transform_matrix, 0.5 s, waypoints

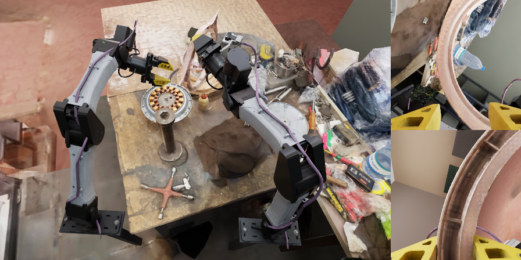R 483 -24 392, 77 62 15, 31 -17 -94, 22. L 460 70 263, 1 -93 -37, 51 -31 80, 37. Camera -112 -40 874, 50 1 -87, 5 -100 2
right matrix: 0.551 0.311 0.774 0.483 -0.770 -0.168 0.615 -0.024 0.321 -0.935 0.147 0.392; gripper: 0.022
left matrix: 0.861 0.508 0.009 0.460 0.194 -0.311 -0.930 0.070 -0.470 0.803 -0.366 0.263; gripper: 0.037

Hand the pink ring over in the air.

right matrix: 0.528 0.378 0.761 0.468 -0.788 -0.115 0.604 -0.026 0.316 -0.919 0.237 0.423; gripper: 0.000
left matrix: 0.859 0.511 0.009 0.460 0.194 -0.311 -0.930 0.070 -0.473 0.801 -0.366 0.263; gripper: 0.038
